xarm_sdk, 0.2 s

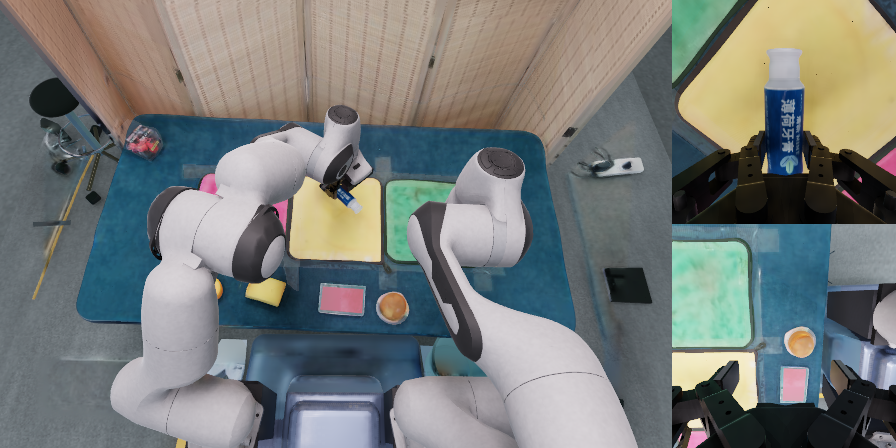R 322 -246 303, -1 2 -100, -100 1 1, 85. L 597 -17 89, 0 0 -100, -68 73 0, 35. Camera -38 -6 1140, 44 0 -90, 2 -100 2
right.set_servo_cartesian([322.4, -246.0, 303.2, 179.2, 1.0, -90.5])
right.set_gripper_position(850)
left.set_servo_cartesian([596.7, -17.4, 89.0, 179.9, 0.0, -136.8])
left.set_gripper_position(355)

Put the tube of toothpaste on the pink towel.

left.set_servo_cartesian([596.2, -17.0, 90.5, 180.2, 0.0, -136.8])
left.set_gripper_position(0)
